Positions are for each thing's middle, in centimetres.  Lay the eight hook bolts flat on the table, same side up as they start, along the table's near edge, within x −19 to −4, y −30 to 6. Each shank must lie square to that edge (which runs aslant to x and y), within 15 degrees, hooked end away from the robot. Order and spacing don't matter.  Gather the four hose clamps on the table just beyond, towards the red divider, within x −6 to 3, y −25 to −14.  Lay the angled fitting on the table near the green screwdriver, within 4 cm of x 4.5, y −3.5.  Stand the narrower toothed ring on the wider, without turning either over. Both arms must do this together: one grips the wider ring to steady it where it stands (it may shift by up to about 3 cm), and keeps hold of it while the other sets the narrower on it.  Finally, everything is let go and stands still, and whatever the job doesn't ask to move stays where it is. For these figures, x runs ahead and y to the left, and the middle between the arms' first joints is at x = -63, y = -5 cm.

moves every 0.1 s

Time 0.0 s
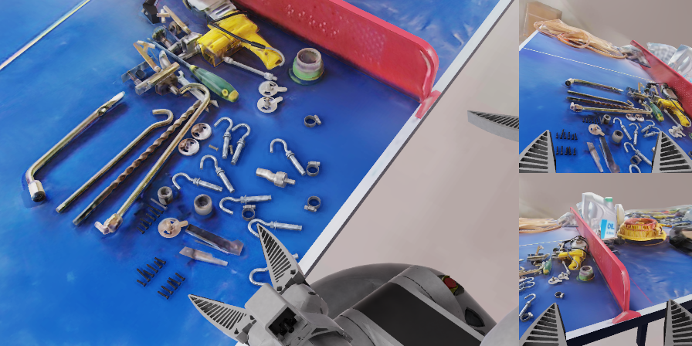C555 R592714439445537575581499559119e667672295 L485716366447536577570467563119e592673241

R486501504500494496460
R471502509501487492460
R473498510502488494460
R471497510503488495460
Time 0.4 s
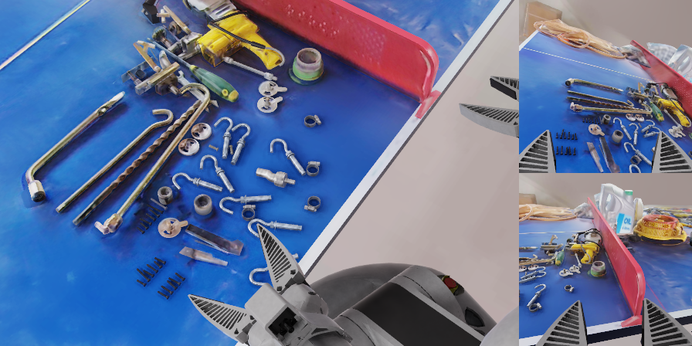C555 R583716441439542567571493570057e670685306 L485716366447536577570467563119e592673241

R466500510503486493465
R471500509503488494487
R471500509504489494500
R467503508505487492500
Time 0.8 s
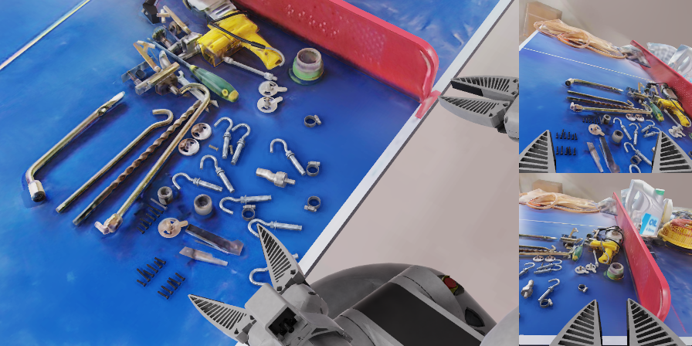C555 R571717444432546558558484580031e673698326 L485716366447536577570467563119e592673241

R470502507505488493500
R470502508505488493500
R467505506506487492500
R472502507506490493500
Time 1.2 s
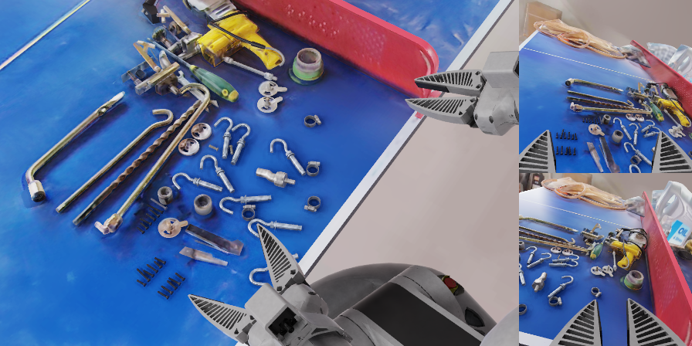C555 R559719445428549549541474587031e674705348 L485716366447536577570467563119e592673241

R472503506506490492500
R468506505507488490500
R475503507507491492500
R476503508508491492500
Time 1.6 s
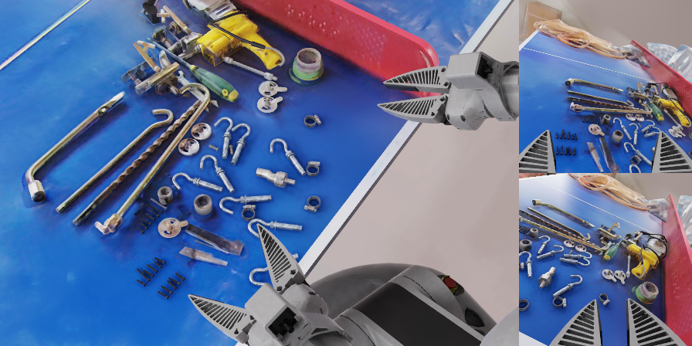C555 R547723445427554542525464590031e672706368 L485716366447536577570467563119e592673241

R470507504509488490500
R480503507507492492500
R482500509509493492500
R475506503510490489500
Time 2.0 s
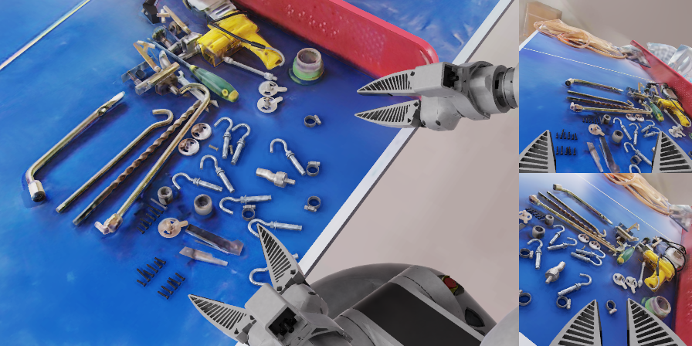C555 R537727444429560536507454589031e668703385 L485716366447536577570467563119e592673241

R473506506512488487500e479479562
R475501511513488487500
R477499511513489487500
R478497512513489487500
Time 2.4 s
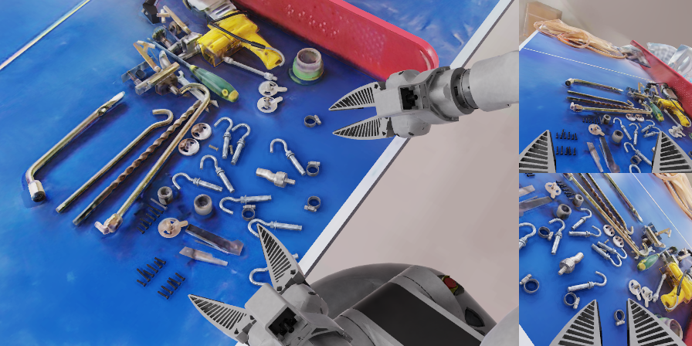C555 R528734441435569532480444581031e660694406 L485716366447536577570467563119e592673241

R479495512513489488500
R480494513513489489500
R481495511513488489500
R481495509512488489500
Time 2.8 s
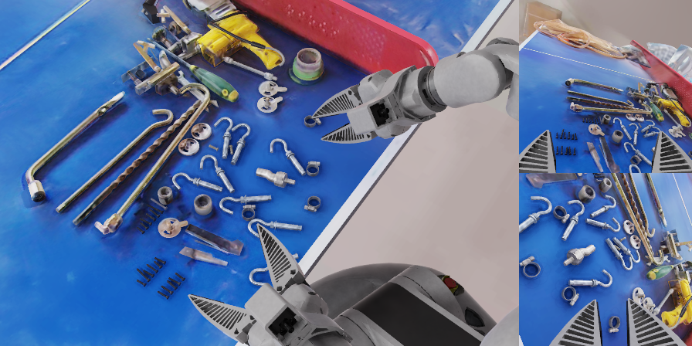C555 R523738442444576532456440566031e649683421 L485716366447536577570467563119e592673241

R481494507512487489500
R481494505511487489500
R483495504511486489500e472477517
R484496503511485489500e474479513
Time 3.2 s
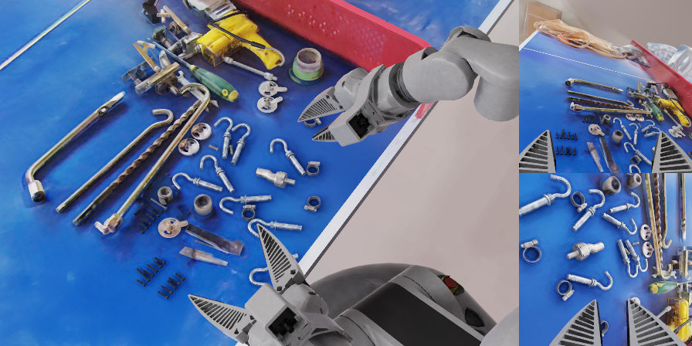C555 R518739443452581533434441548031e638673429 L485716366447536577570467563119e592673241

R488502500509485488500
R488501501509485488500
R488500502509485488500
R489500501509485489500
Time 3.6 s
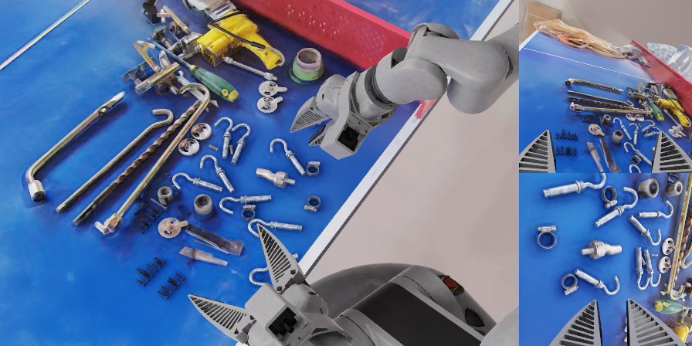C555 R515742442460586533417451526031e630665433 L485716366447536577570467563119e592673241

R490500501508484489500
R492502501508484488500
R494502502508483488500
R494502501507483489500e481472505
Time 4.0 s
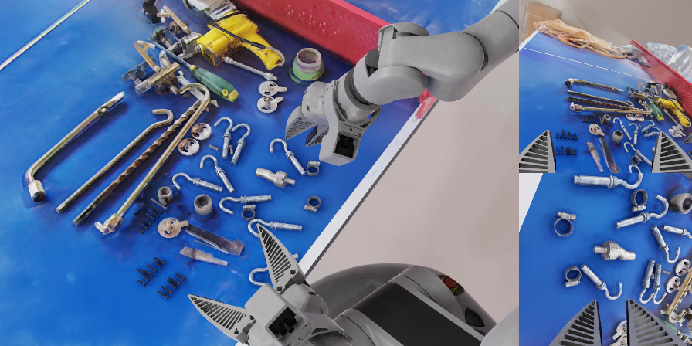C555 R514745441468589533406465502031e623658435 L485716366447536577570467563119e592673241

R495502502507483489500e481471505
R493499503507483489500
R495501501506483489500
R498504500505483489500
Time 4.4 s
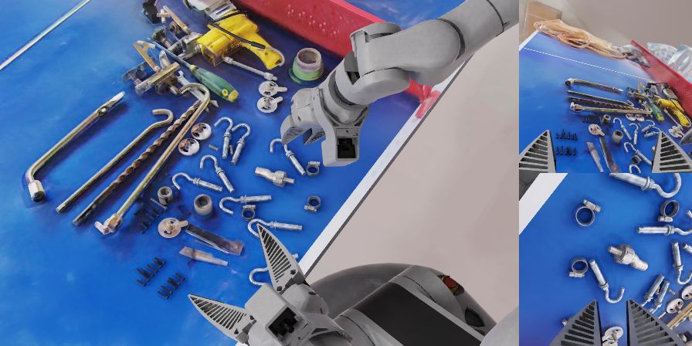C555 R512747442474590534405481477031e616649436 L485716366447536577570467563119e592673241

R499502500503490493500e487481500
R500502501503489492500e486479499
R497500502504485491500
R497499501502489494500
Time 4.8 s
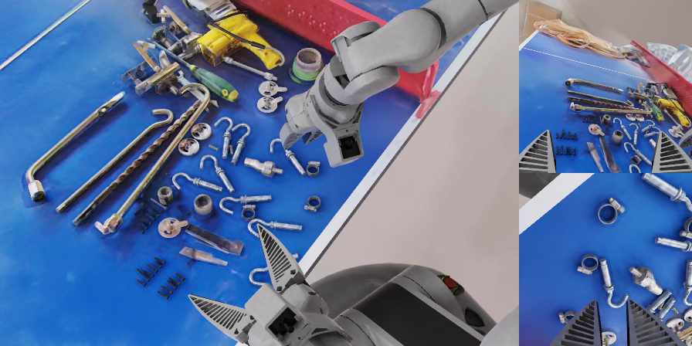C555 R512748442479592533408493461031e611643435 L485716366447536577570467563119e592673241

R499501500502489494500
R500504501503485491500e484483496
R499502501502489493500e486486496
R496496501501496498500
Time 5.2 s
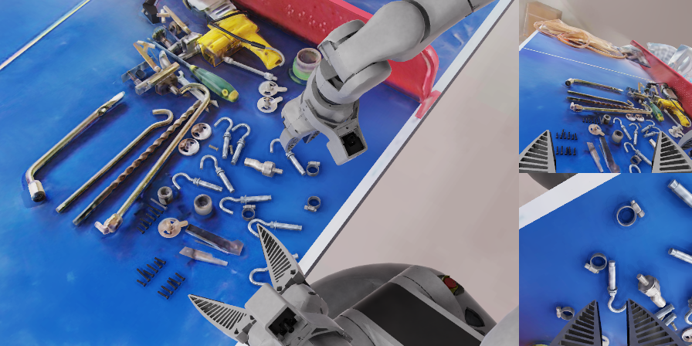C555 R513749443482593533414502449031e607639434 L485716366447536577570467563119e592673241

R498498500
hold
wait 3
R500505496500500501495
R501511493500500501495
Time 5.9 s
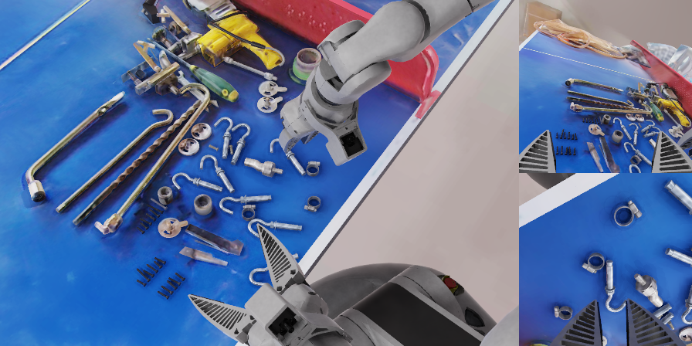C555 R512750442482593533414501448028e606640434 L485716366447536577570467563119e592673241

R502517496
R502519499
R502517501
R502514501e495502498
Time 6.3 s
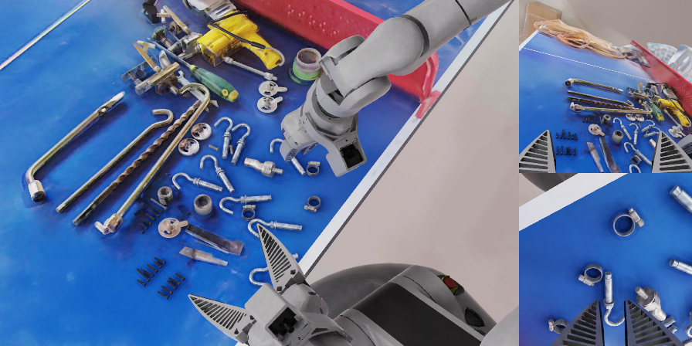C555 R513756441481593532415501448026e606642434 L485716366447536577570467563119e592673241

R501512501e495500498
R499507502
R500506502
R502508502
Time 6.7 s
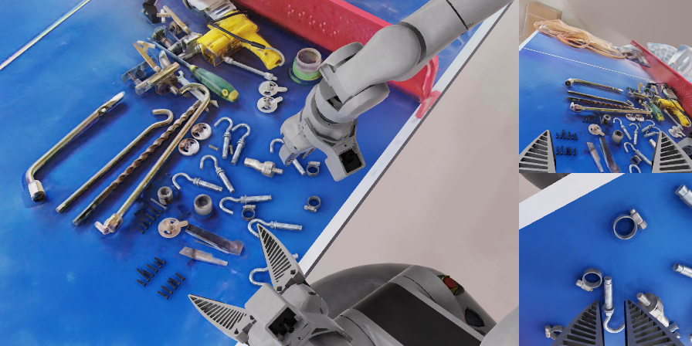C555 R512758441481593533415501448026e605643433 L485716366447536577570467563119e592673241

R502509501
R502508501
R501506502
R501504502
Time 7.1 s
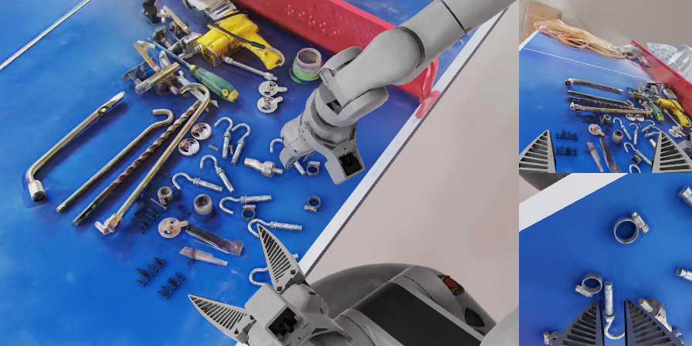C555 R512760440481593532414501448026e604644433 L485716366447536577570467563119e592673241

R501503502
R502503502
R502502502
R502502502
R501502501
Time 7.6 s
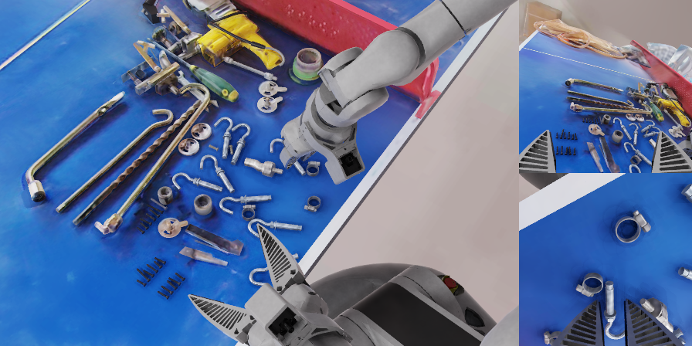C555 R512760441481593533414501448026e604644433 L485716366447536577570467563119e592673241

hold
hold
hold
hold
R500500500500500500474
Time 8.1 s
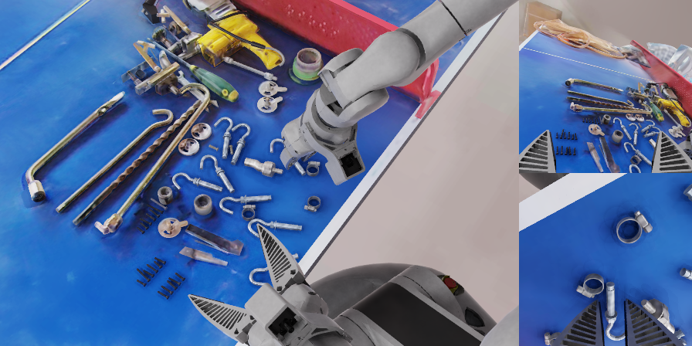C555 R513761441481593533414501448018e605644433 L485716366447536577570467563119e592673241

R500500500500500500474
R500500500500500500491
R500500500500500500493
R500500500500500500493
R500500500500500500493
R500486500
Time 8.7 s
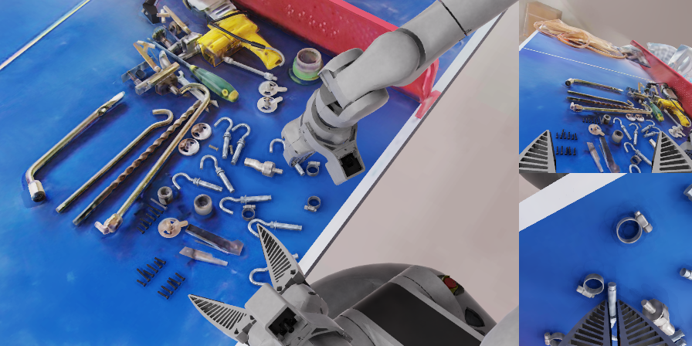C555 R513760441482593533414501448008e605643433 L485716366447536577570467563119e592673241

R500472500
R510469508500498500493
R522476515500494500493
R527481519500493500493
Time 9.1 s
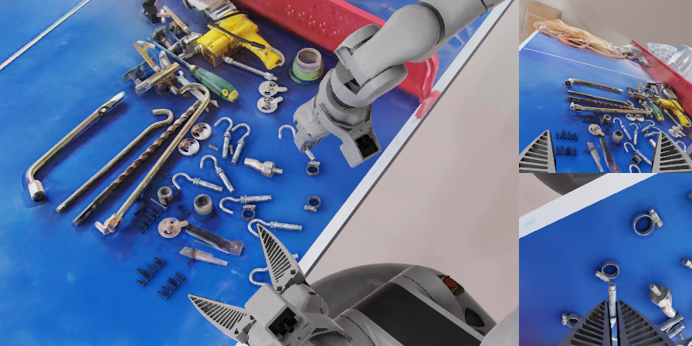C555 R518752444480593532417501444008e612637436 L485716366447536577570467563119e592673241

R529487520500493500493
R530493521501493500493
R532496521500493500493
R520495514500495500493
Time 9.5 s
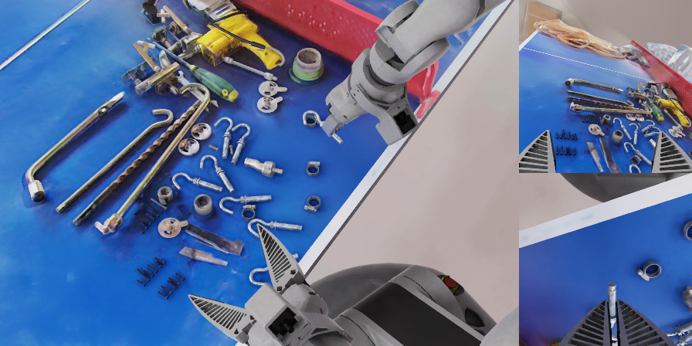C555 R530750451477593530423501437008e626632439 L485716366447536577570467563119e592673241

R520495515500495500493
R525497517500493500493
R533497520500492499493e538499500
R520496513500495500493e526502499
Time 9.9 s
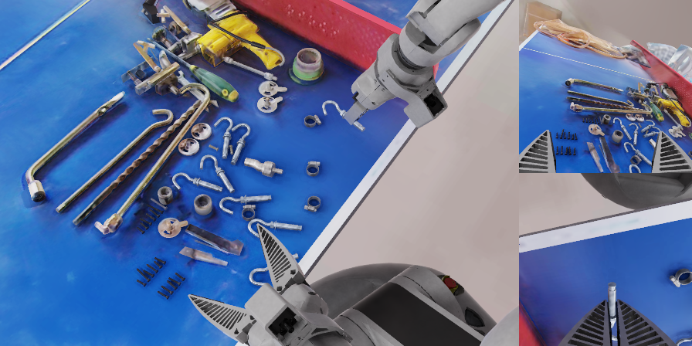C555 R540750457475593528429502430008e637630439 L485716366447536577570467563119e592673241

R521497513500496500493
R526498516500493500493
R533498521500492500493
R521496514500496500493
